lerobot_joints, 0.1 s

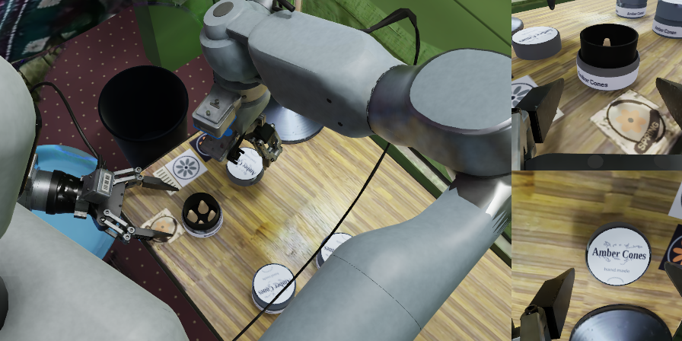R joints -141 -82 90 90 4 14 -62, 416 43 51, 1 -1 -100, -2 100 -1, 76. L joints 103 -35 -19 -113 -26 -17 26, 278 94 26, 48 -83 -28, -87 -50 0, 77. Camera 22 -237 960, 37 25 -89, 55 -83 0
{"right_j1.pos": -141.1, "right_j2.pos": -81.9, "right_j3.pos": 90.1, "right_j4.pos": 90.2, "right_j5.pos": 4.2, "right_j6.pos": 13.5, "right_j7.pos": -62.1, "right_grip.pos": 75, "left_j1.pos": 102.5, "left_j2.pos": -35.4, "left_j3.pos": -19.0, "left_j4.pos": -113.0, "left_j5.pos": -25.8, "left_j6.pos": -17.4, "left_j7.pos": 26.2, "left_grip.pos": 76}

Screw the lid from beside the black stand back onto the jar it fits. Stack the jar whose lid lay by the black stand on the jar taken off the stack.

{"right_j1.pos": -141.7, "right_j2.pos": -81.6, "right_j3.pos": 90.8, "right_j4.pos": 90.1, "right_j5.pos": 3.9, "right_j6.pos": 13.5, "right_j7.pos": -62.6, "right_grip.pos": 77, "left_j1.pos": 102.5, "left_j2.pos": -35.4, "left_j3.pos": -18.9, "left_j4.pos": -113.0, "left_j5.pos": -25.7, "left_j6.pos": -17.4, "left_j7.pos": 26.2, "left_grip.pos": 77}
